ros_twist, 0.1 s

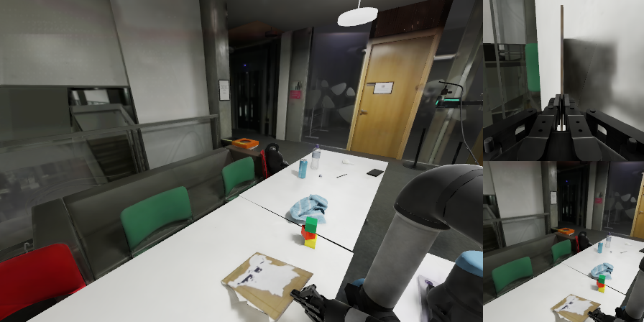R 403 320 124, 90 -13 -41, -40 5 -91, 4. Camera 289 706 720, 61 -71 -36, -76 -65 -2

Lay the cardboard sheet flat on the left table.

twist: {linear: {x: 0.009, y: -0.002, z: -0.057}, angular: {x: 0.02, y: 0.18, z: 0.00}}
gripper: {position: 0.018}
